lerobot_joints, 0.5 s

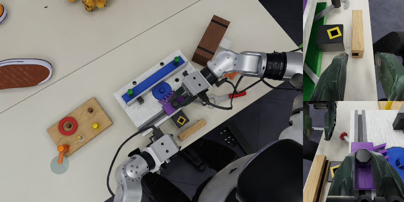R joints -60 -67 56 -13 55 15 46, 255 -26 100, 1 86 -51, 100 0 1, 18. L joints -18 61 -22 -38 -32 32 -53, 173 35 64, -4 -83 -56, -100 4 0, 33. Camera 164 128 771, 20 -15 -97, -59 -81 1
{"right_j1.pos": -59.5, "right_j2.pos": -66.6, "right_j3.pos": 55.9, "right_j4.pos": -12.7, "right_j5.pos": 55.5, "right_j6.pos": 15.0, "right_j7.pos": 46.1, "right_grip.pos": 22, "left_j1.pos": -18.2, "left_j2.pos": 61.1, "left_j3.pos": -22.1, "left_j4.pos": -38.5, "left_j5.pos": -32.0, "left_j6.pos": 32.3, "left_j7.pos": -52.9, "left_grip.pos": 40}

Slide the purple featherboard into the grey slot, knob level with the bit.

{"right_j1.pos": -59.5, "right_j2.pos": -66.2, "right_j3.pos": 55.9, "right_j4.pos": -13.1, "right_j5.pos": 55.5, "right_j6.pos": 15.2, "right_j7.pos": 45.6, "right_grip.pos": 47, "left_j1.pos": -18.2, "left_j2.pos": 61.1, "left_j3.pos": -22.1, "left_j4.pos": -38.5, "left_j5.pos": -32.0, "left_j6.pos": 32.3, "left_j7.pos": -52.9, "left_grip.pos": 39}
